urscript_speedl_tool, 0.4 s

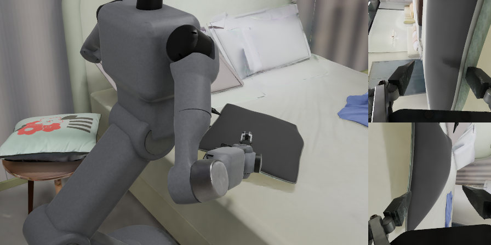R 222 835 1408, 19 41 89, 9 -91 40, 87. L 141 886 1735, 90 22 -37, -20 98 9, 74. Camera 999, 0 46 89, 100 0 0

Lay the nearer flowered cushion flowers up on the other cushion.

speedl(in_tool([0.000, 0.000, 0.000, 0.00, 0.00, 0.00]), a=5) # right
rq_move(1) # right
speedl(in_tool([0.001, 0.000, -0.001, 0.01, 0.00, 0.00]), a=5) # left
rq_move(103) # left
